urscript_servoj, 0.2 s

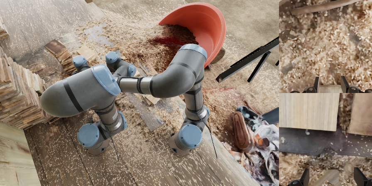R joints -30 -116 -103 -51 92 110, 411 179 16, -2 3 -100, -78 -63 -1, 78. L joints -59 -90 -136 -45 89 -53, 384 341 13, -1 -4 -100, 99 -10 0, 42. Camera -181 16 984, 48 -2 -88, 1 -100 2
servoj([-0.5320, -2.0206, -1.7929, -0.8830, 1.6037, 1.9213]) # right
rq_move(28) # right
servoj([-1.0215, -1.5705, -2.3800, -0.7857, 1.5453, -0.9234]) # left
rq_move(133) # left

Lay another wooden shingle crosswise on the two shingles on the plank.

servoj([-0.5333, -2.0506, -1.8036, -0.8456, 1.6036, 1.9193]) # right
servoj([-1.0183, -1.6148, -2.4001, -0.7230, 1.5456, -0.9206]) # left
rq_move(132) # left
